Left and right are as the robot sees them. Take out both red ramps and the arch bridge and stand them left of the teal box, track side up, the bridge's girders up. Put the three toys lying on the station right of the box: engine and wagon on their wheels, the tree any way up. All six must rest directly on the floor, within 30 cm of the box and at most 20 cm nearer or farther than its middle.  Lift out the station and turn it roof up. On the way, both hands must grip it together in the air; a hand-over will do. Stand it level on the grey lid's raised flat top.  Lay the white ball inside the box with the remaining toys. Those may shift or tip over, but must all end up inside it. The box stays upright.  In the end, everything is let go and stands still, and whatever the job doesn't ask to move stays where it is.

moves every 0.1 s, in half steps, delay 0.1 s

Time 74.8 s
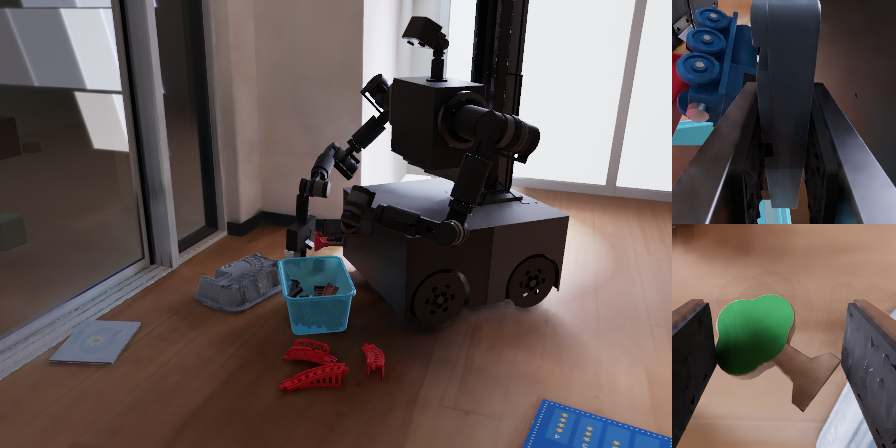C521 R464731757493599509460505408044e497636809 L506680699497548588600503501011e571644606

R500524500497500501500
R501512498497500501514
R500502500500500500513
hold
hold
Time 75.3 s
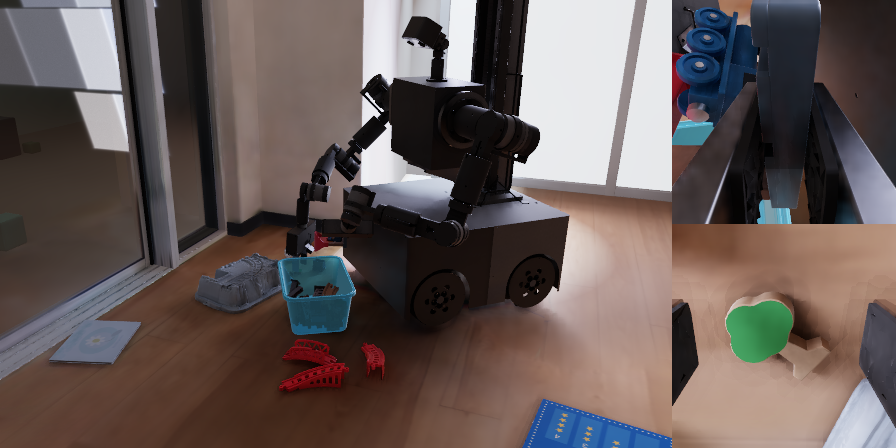C521 R464735756493599508460504409057e498637809 L506680699497548588600503501011e571644606

hold
hold
R503454499
R506408496
R499392497
R497394503
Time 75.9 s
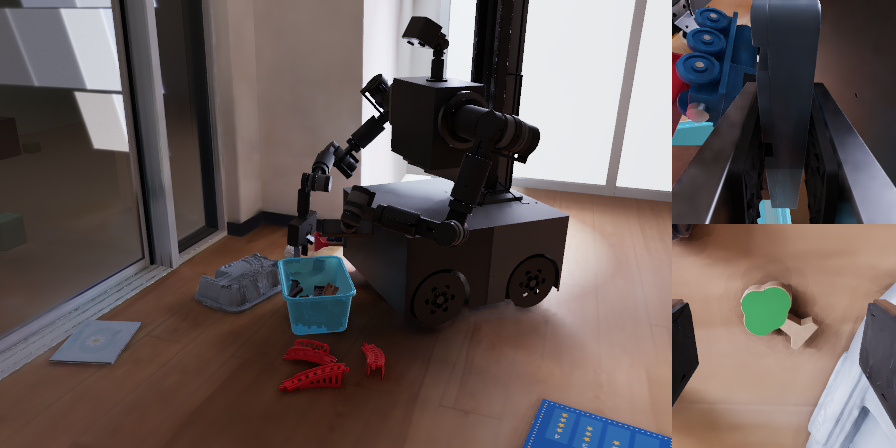C521 R466720755493599508461504408057e495634811 L506680699497548588600503501011e571644606

R508396488500500500506
R518398474500500500506
R522402468500500500511
R525404460500500500509
R527404459500498500511
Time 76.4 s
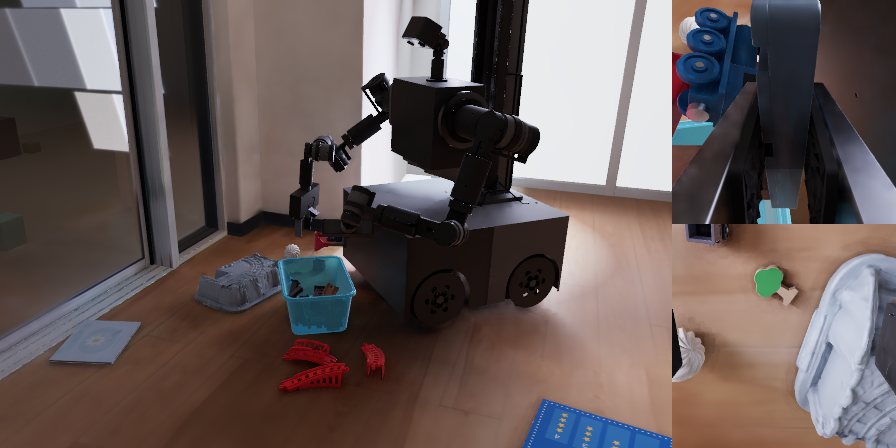C521 R469695750493599508460505408070e489628809 L506680699497548588600503501011e571644606

R527404459500498500509
R514446477
R505486493e504504489
R500500500e507510498
hold
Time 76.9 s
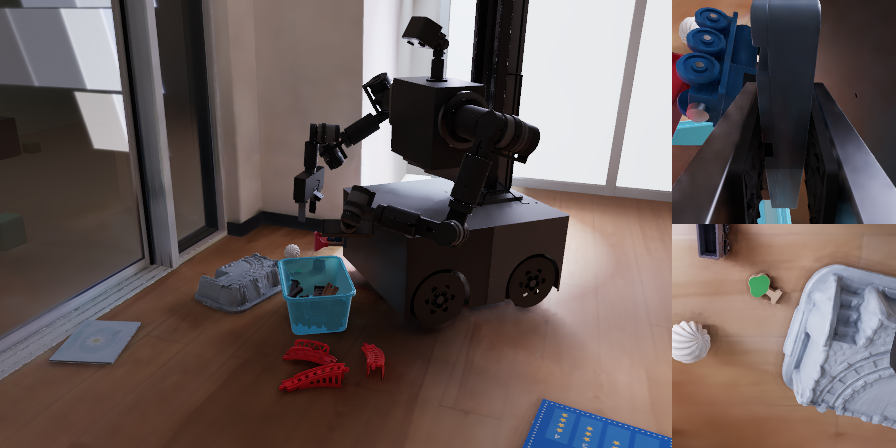C521 R473680744492599508460504408080e487624800 L506680699497548588600503501011e571644606

hold
hold
R509494480497492497500e501498485
R532478427493472489500e503488444
R564458374490452481500e509472401
R587444355488440479500e518460383
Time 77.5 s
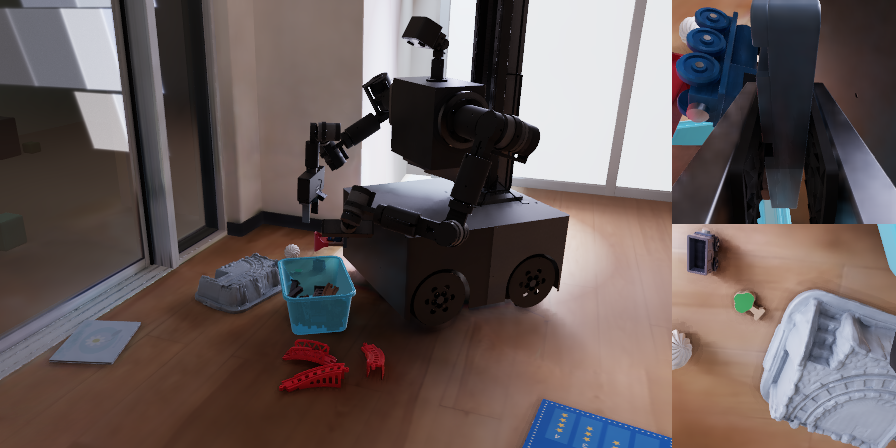C521 R478677734498600505474504403080e488623794 L506680699497548588600503501011e571644606

R591446375489444483500e524460396
R567462420491464488500e520474433
R528484468496486494500e509490474
R504498495
hold
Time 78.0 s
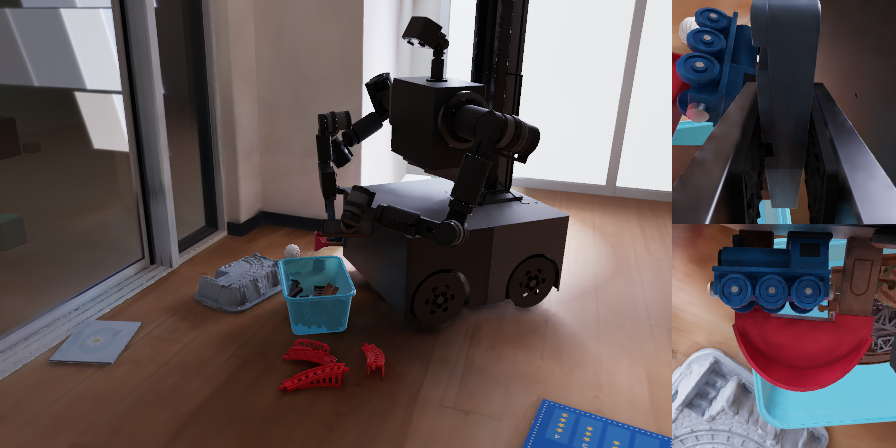C521 R494668711509600498508497400080e492616774 L506680699497548588600503501011e571644606

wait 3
R503512499502502501500
R504524501
R504526501
R502528501502502501500
R501528503
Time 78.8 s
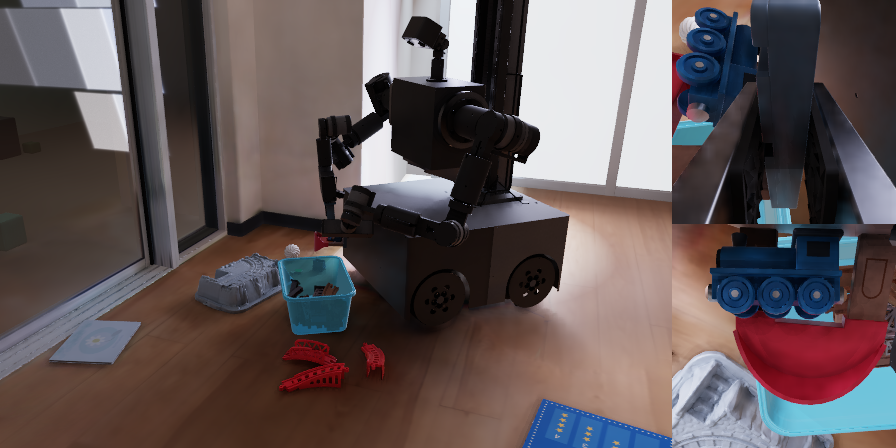C521 R494672712508600499507498400080e492618775 L506680699497548588600503501011e571644606

R503526503502504501500
R504528501
R502516501
R500516500
R502524501
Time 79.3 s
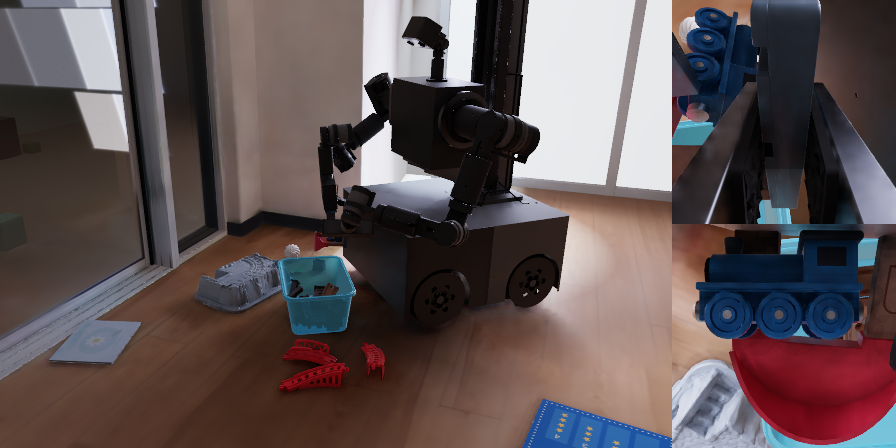C521 R495678712508600500506499400080e494621776 L506680699497548588600503501011e571644606

R502522501
R502522501
R502526501
R502518501
R500506500499500502495
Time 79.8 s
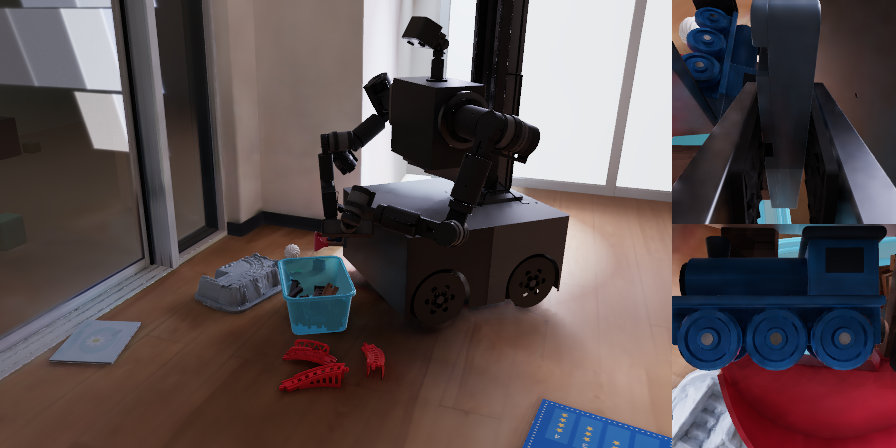C521 R495684712508600500505499400080e495623777 L506680699497548588600503501011e571644606

R500500500499500502495
R500500500500500500493
R500500500500500500493
R501500498500500500493
R500500500500500500493
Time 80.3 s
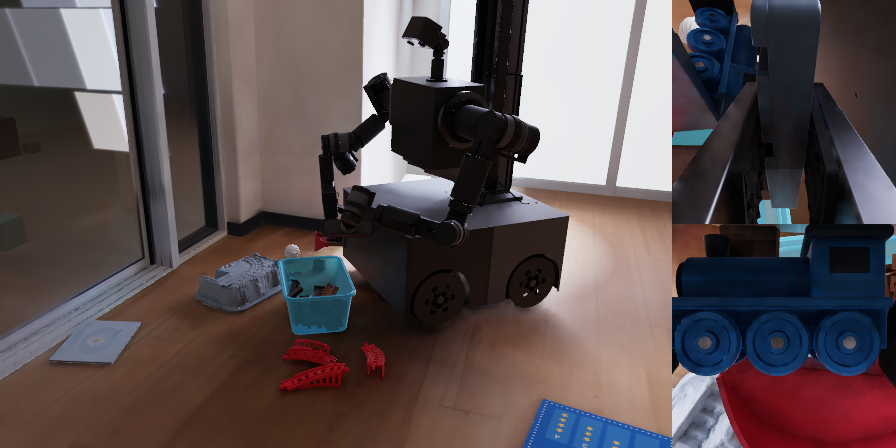C521 R495684712507600500506499400070e495624777 L506680699497548588600503501011e571644606

R500500500500500500493
R500500500500500500493
R500500500500500500493
R500500500500500500495
R500500500500500500506
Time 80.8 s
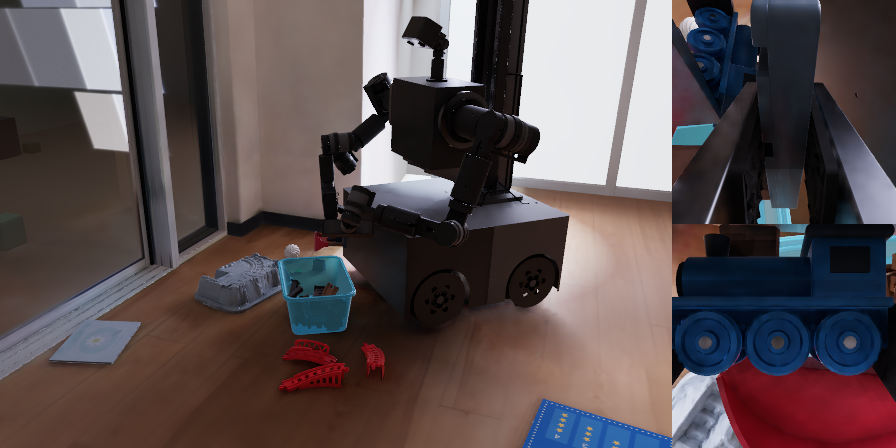C521 R495684712507600500506499400066e495623777 L506680699497548588600503501011e571644606

R500460513
R500418525
R498422554
R497436582
R495442592
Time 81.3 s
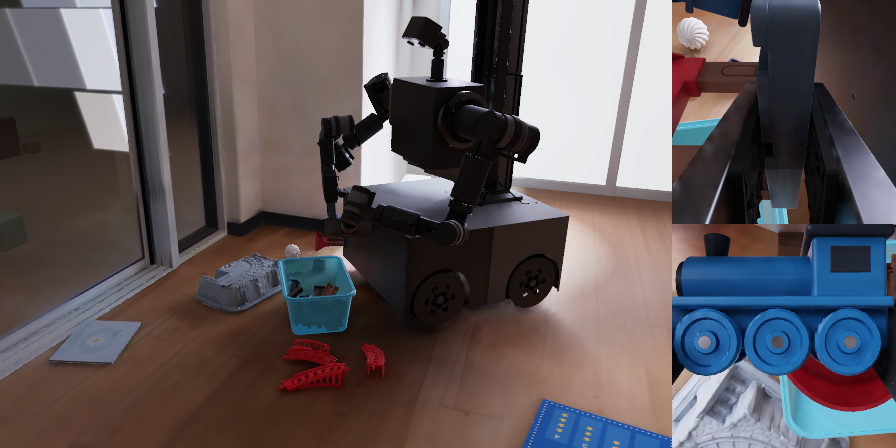C521 R495670720507600499506499400066e491621781 L507680700498548588600503501011e571644606

R496442590
R497468550498456499500
R499494510494412500500e495496507
R500500500493404502500e500500500
R500500500493402502500
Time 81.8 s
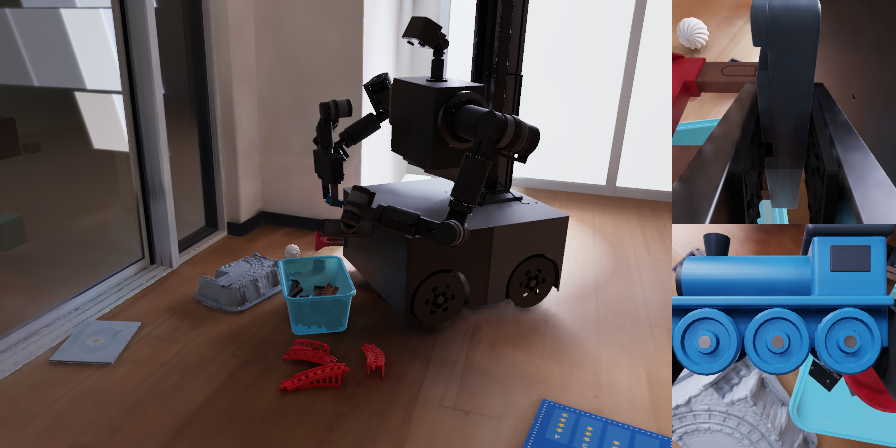C521 R494662734507600500547497412066e487621790 L507680700498548588600503501011e571644606

R498500499494404500500
R500500500494404500500
R478480503496448501500e498496493
R454460503500492500500e499492485
R472474501
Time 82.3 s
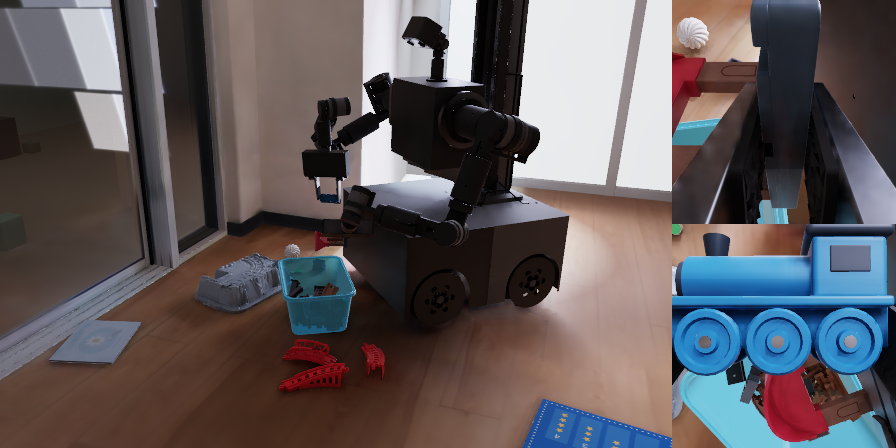C521 R491659735507600500593493465066e485619791 L507680700498548588600503501011e571644606

R496494501
hold
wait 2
L491472484499504508490e491490488
L473404446497516533490e474464461
L465332407494530559490e460436433
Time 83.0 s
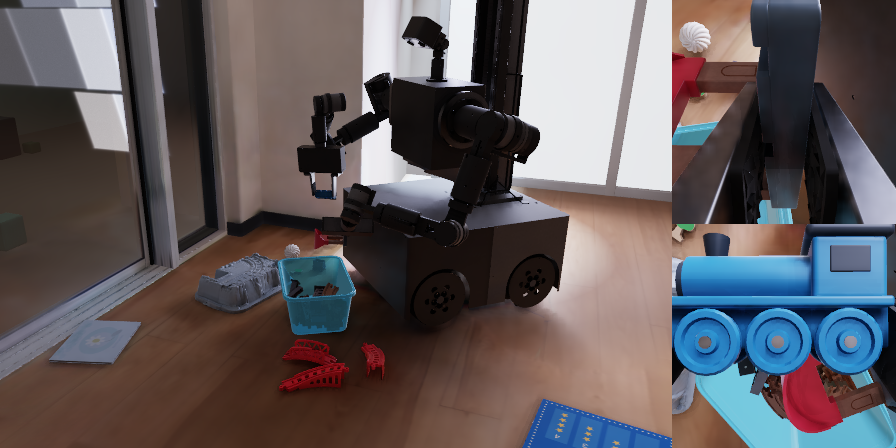C521 R488657735507600500593493464066e485617790 L505674697498548588600509498011e570642604

L483306392488538570490e460418422
L506324405485536567490e468418427
L511388438488524545490e482444454
L506456477494510517490e493476483
L501492496
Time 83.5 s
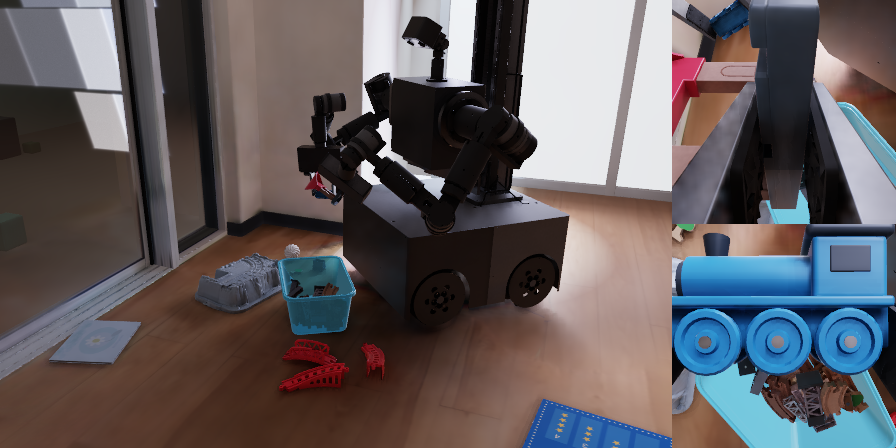C521 R488657735507600500593493464066e485617789 L503635675495554584578555470011e562625589

hold
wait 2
R499504496e499500502
R501516490498494499500e501502504
R502534484496488499500e499504508
R501550479497484497500e500504511
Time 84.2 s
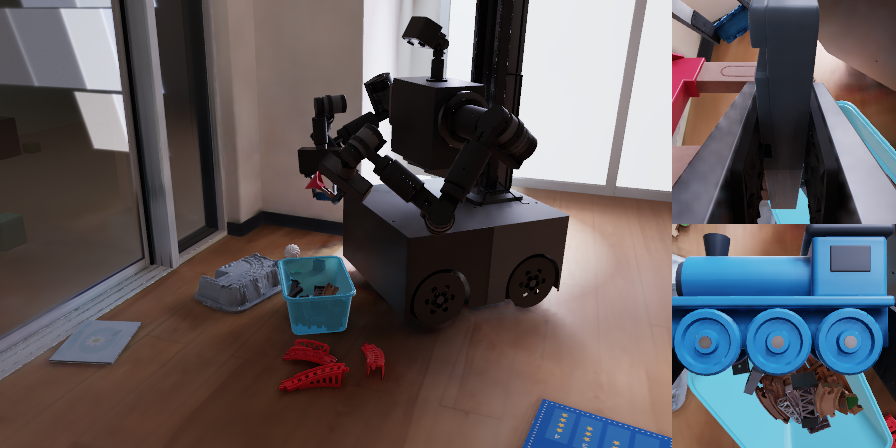C521 R489659733507600500594493468066e485617790 L503635675495554584578555469011e562625588

R500566477499480497500e500504511
R499582474496476499500e500506513
R495594477496474501500e501508515
R491604484496472501500e501508515
R488612492495470502500e502510518
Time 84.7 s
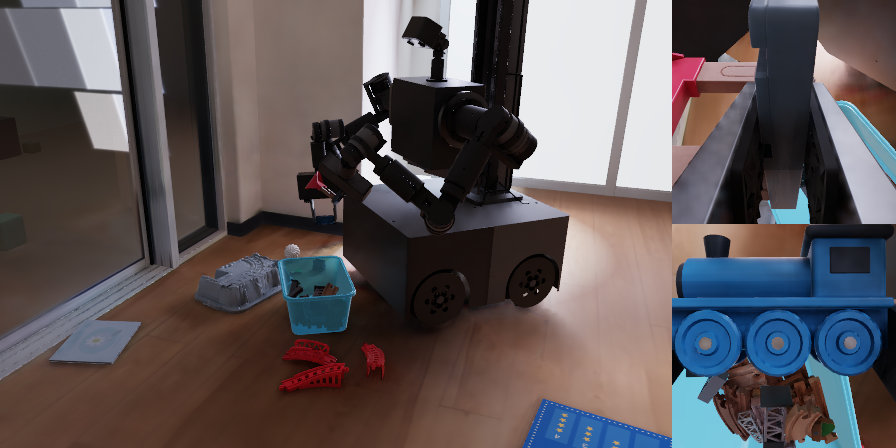C521 R489680727509600498599490491066e485619793 L503635675495554584578555469011e562625588

R487616502494470504500e502510518
R484616509494468504500e502510518
R481610517496468505500e504512514
R483604524498470506500e504512512
R483594530498472506500e504510514
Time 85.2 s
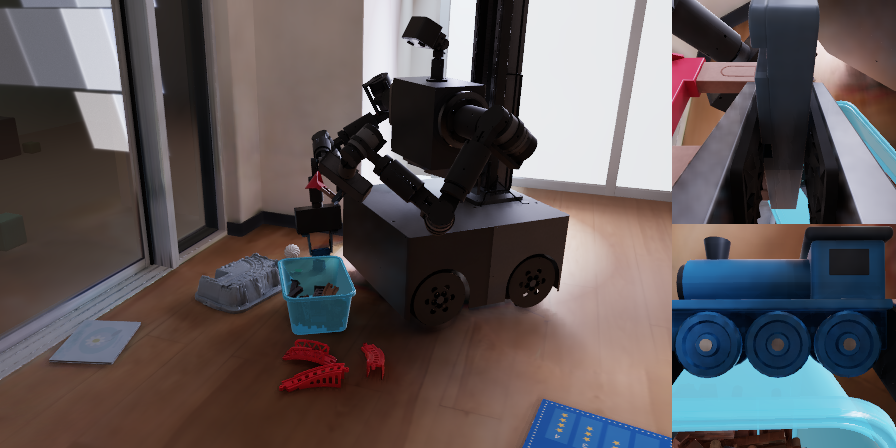C521 R485710728507600496597494522066e486622797 L503635675495554584578555469011e562625588

R485582531498474506500e503510516
R489566526496480505500e502508511
R490546522499486504500e500506511
R493526514499490502500e502504505
R498510506e501502503
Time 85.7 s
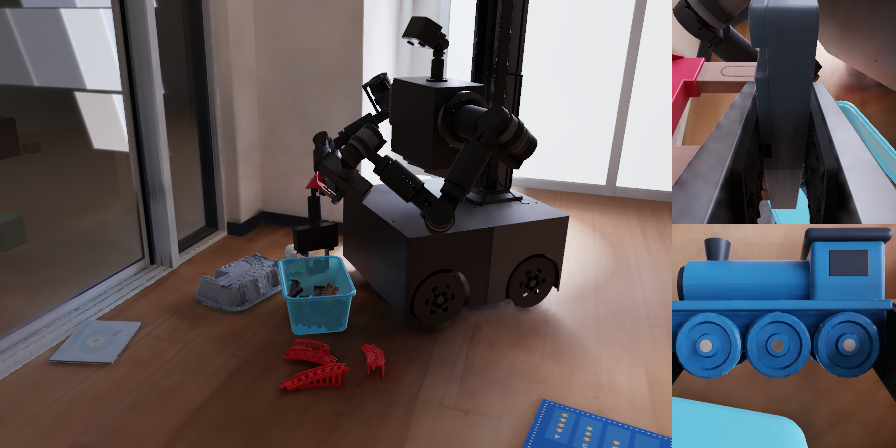C521 R482728735504600495592499540066e487624800 L503635675495554584578555469011e562625588

hold
hold
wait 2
R500510500
R500520500499502502500
R500522500
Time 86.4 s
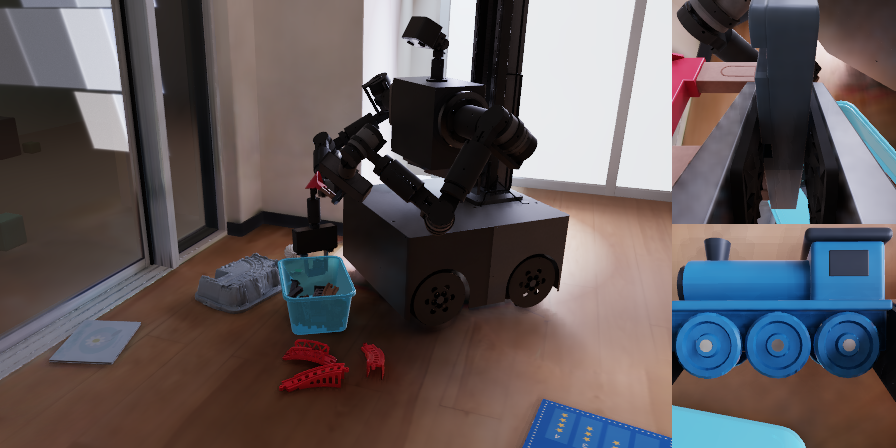C521 R481731736503600494591500541066e487625800 L503635675495554584578555469011e562625588

R501522498
R501512498500500500515
R503504499500500500515
R500500500500500500505e506508500
hold
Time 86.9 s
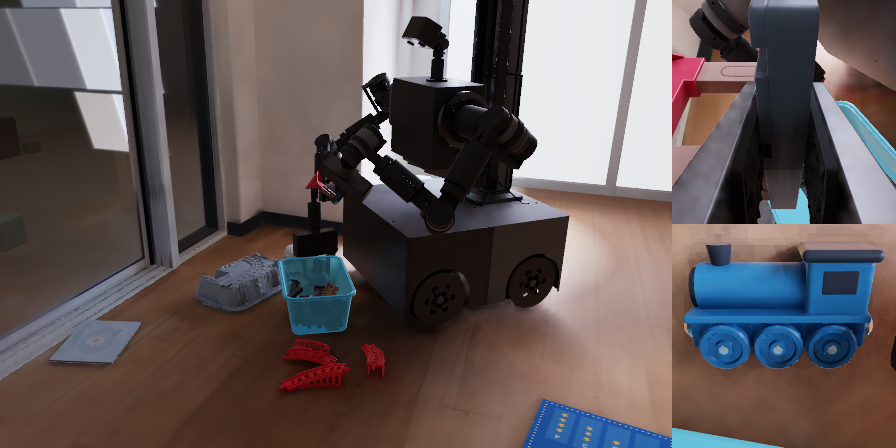C521 R481734735503600494591500540081e489626800 L503635675495554584578555469011e562625588

hold
hold
R501490498487500493500
R501478498472500488500
R497478503467502486500
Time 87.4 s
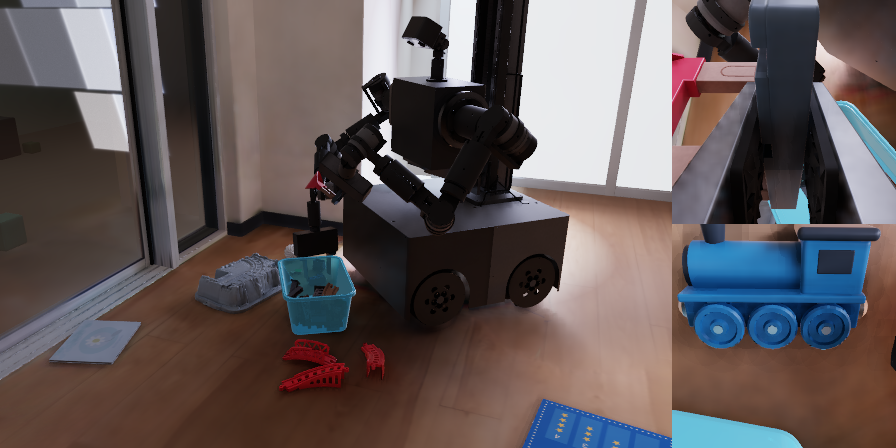C521 R481732735507598484591500541081e489627806 L503635675495554584578555469011e562625588

R494484511469502485500
R497490509473502486500
R494496511476502489500
R496500511478502490500
R496502511484502492500
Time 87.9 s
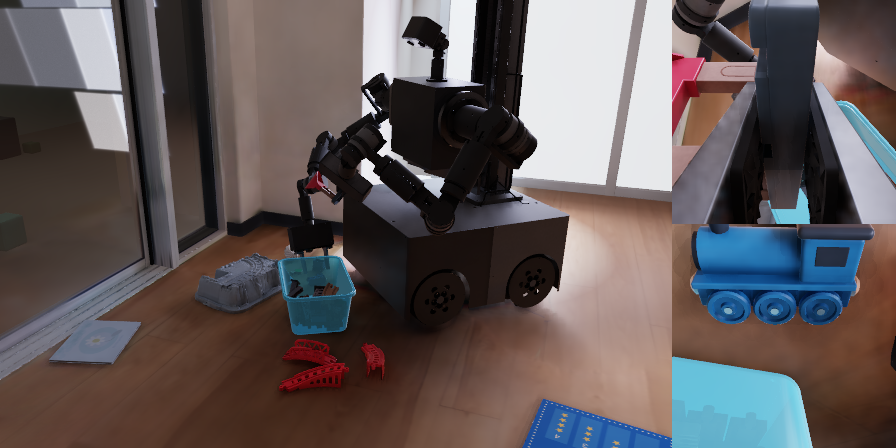C521 R481729736518591461591500542081e490628821 L503635675495554584578555469011e562625588

R497502509487502493500
R497502508489500494500
R497502508489500494500
R497502508491500495500
R497502508493502495500
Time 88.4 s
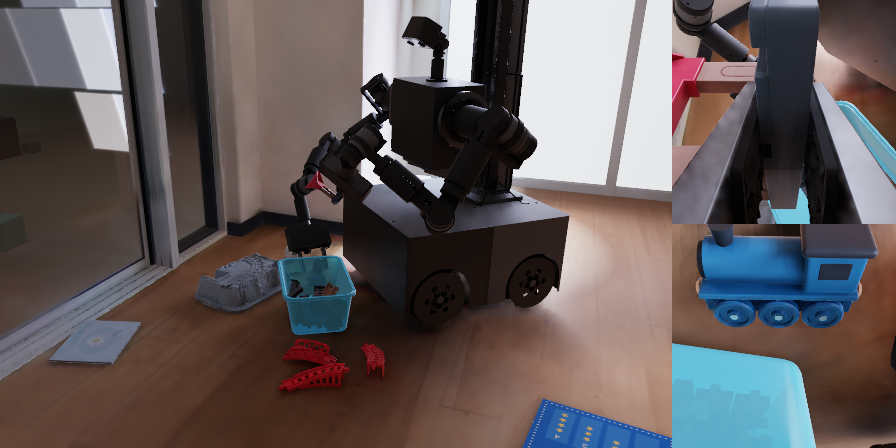C521 R480730738522584451591500542081e493630825 L503635675495554584578555469011e562625588

R499502504494500498500
R499502504494500498500
R499500504493500495500
R499500504493500495500
R501502504495502496500
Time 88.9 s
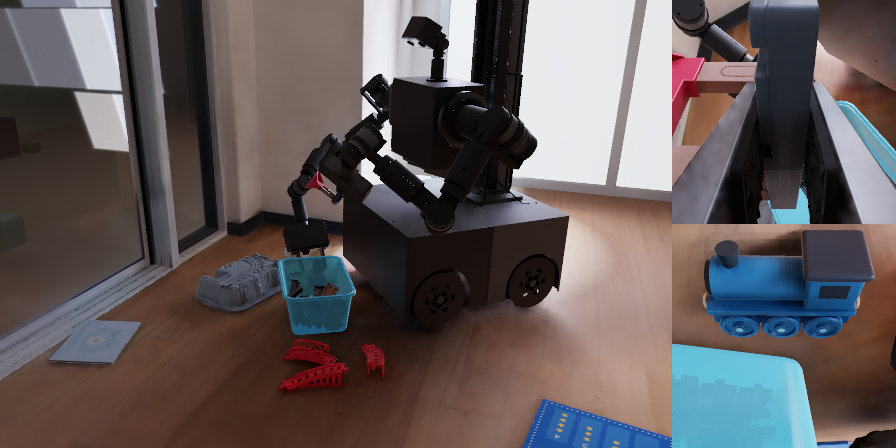C521 R479730739525580445591500541081e495631826 L503635675495554584578555469011e562625588

R501502504494500498500
R499502504494500498500
R499502504495500496500
R501500504495500496500
R501500504494500498500
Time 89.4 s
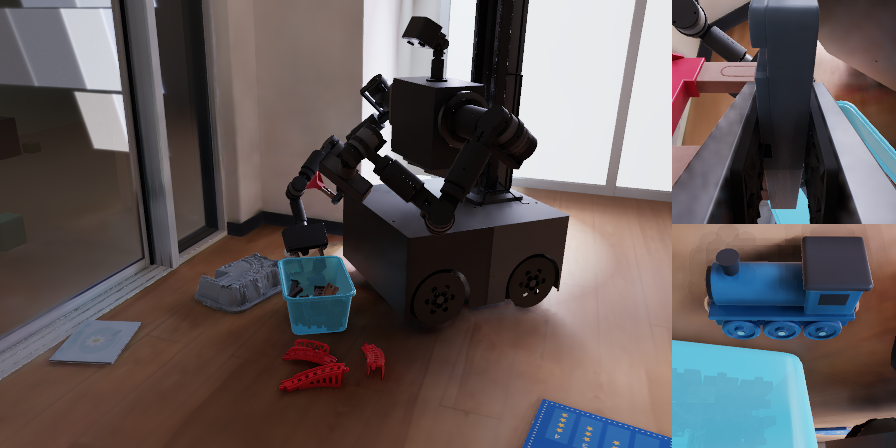C521 R479730740526577442591500541081e496633826 L503635675495554584578555469011e562625588

R499502504494500498500
R499502504493500495500
hold
hold
hold
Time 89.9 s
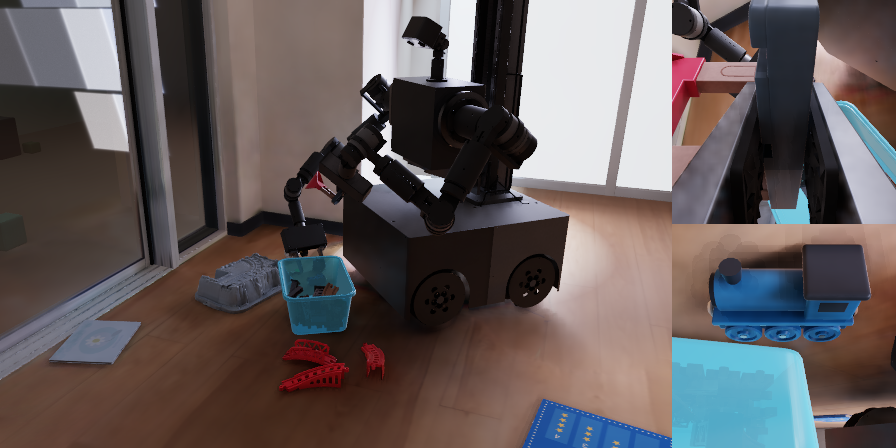C521 R478731741528574439591500541081e497634825 L503635675495554584578555469011e562625588

hold
hold
hold
R505508493
R509518486500498500500
R510520482
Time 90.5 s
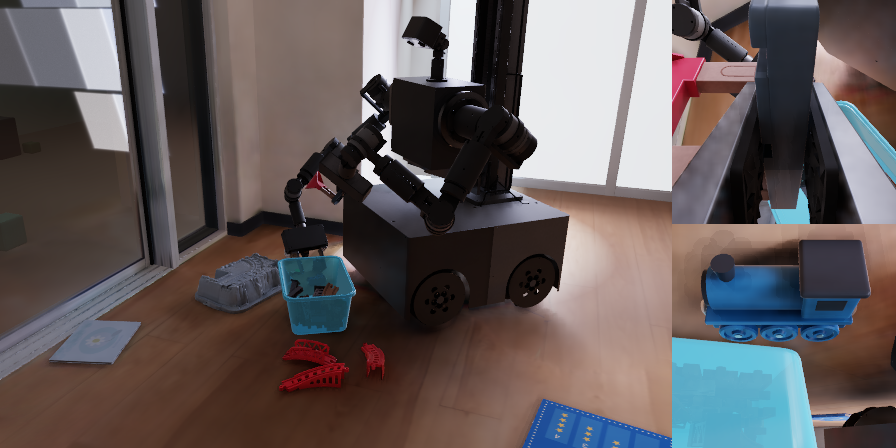C521 R479732740528574438591499541081e497635824 L503635675495554584578555469011e562625588

R510520482500496500500
R510518484
R510516482
R508518484
R505510491498500499495
